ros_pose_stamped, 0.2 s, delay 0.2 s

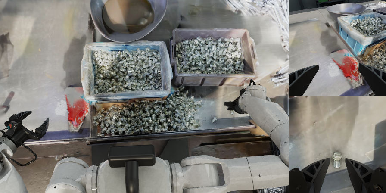R 301 -492 35, 10 -5 -99, -25 -97 3, 33. L 258 406 229, 75 -32 -58, -40 -91 -2, 90. Camera 17 -37 1169, 32 -1 -95, -4 -100 -1
right_pose: {position: {x: 0.3006, y: -0.4918, z: 0.0353}, orientation: {x: 0.991, y: -0.123, z: 0.053, w: 0.020}}
right_gripper: {position: 0.0332}
left_pose: {position: {x: 0.2578, y: 0.4059, z: 0.2286}, orientation: {x: 0.870, y: -0.189, z: 0.448, w: 0.084}}
left_gripper: {position: 0.0898}

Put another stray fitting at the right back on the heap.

right_pose: {position: {x: 0.3021, y: -0.4928, z: 0.0178}, orientation: {x: 0.991, y: -0.124, z: 0.053, w: 0.021}}
right_gripper: {position: 0.0338}
